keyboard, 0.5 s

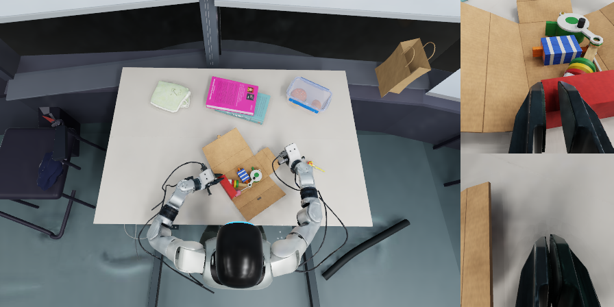R 253 1041 369, -34 62 70, 90 1 43, 0. L -27 1021 251, 85 39 36, 39 0 -92, 11. Camera 1079, 1 94 33, 100 -1 0

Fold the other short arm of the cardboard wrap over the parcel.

R> a22 f9 s15 i1 e1 j1 L> f1 s1 x1
